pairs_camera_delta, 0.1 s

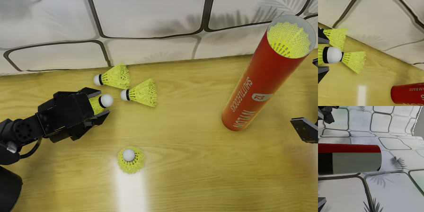R 229 -35 607, -82 -49 -29, 42 -86 28, 106. L -129 -2 787, 56 -26 79, 39 92 3, 36. Camera 844, 0 -31 -95

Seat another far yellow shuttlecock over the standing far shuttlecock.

R: position x=+0 y=+0 z=+0 rotation rx=+0.0 ry=+0.1 rz=+0.0 grip=-1 | L: position x=+8 y=+7 z=-9 rotation rx=+0.7 ry=+3.8 rz=-1.3 grip=-4
